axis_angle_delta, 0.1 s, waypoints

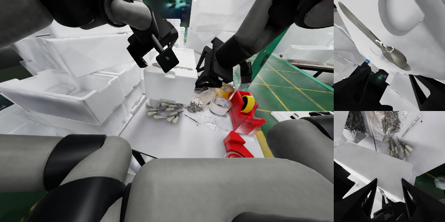R 357 -40 251, 51 41 -76, -86 17 -48, 58. L 429 92 294, 67 -18 -72, -31 81 -50, 90. Base. Camera 65 61 392, 70 1 -71, 0 -100 -1

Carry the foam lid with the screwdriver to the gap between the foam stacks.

right rotation: 0.58 -0.58 0.57 0.8; gripper: 5.8
left position: -0.1 -0.1 -0.1; rotation: 0.00 0.00 -1.00 0.3; gripper: 8.9
base: 1.2 -0.6 0.7
